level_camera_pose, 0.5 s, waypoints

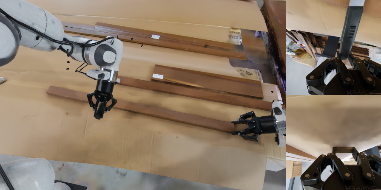R 419 794 366, -74 64 19, -24 1 -97, 49. L -208 735 408, -26 69 -67, 96 25 -11, 27. Camera 812, -1 82 58, 100 1 0
R605699342426564519476501403049 L448684352474569433596525489027

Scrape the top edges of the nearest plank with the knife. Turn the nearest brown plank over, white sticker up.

R604699341426564519476500403009 L424683358463565434592538487000
